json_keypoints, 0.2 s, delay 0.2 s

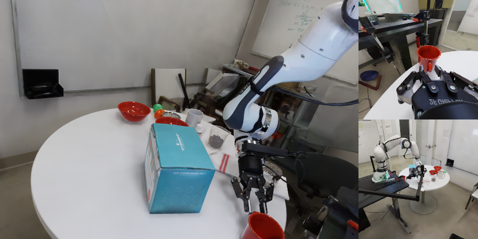R 331 -39 61, -65 62 -45, 69 72 -1, 41. Camera 247 504 504, 57 -70 -42, -69 -69 22
{"arm": {"points": [408.5, -112.6, 114.7, 309.4, -60.8, 61.4, 351.9, -16.5, 60.8]}}

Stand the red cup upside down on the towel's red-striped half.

{"arm": {"points": [403.5, -104.3, 109.9, 306.7, -50.8, 55.1, 346.9, -9.2, 55.2]}}
